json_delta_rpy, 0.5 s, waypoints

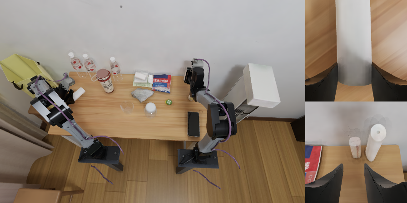R 479 -233 135, 92 1 -38, -1 -100 -4, 33. L 305 507 69, 42 -37 -82, -60 -80 5, 47. Camera -171 -13 977, 47 1 -88, 4 -100 1

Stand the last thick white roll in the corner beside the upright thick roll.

{"right": {"position": {"x": -52.0, "y": 137.1, "z": 62.8}, "rotation": {"roll": 28.0, "pitch": 4.3, "yaw": 8.3}}, "left": {"position": {"x": 1.0, "y": -36.8, "z": 166.7}, "rotation": {"roll": 2.3, "pitch": -8.6, "yaw": 1.9}, "grip": 0.03}}
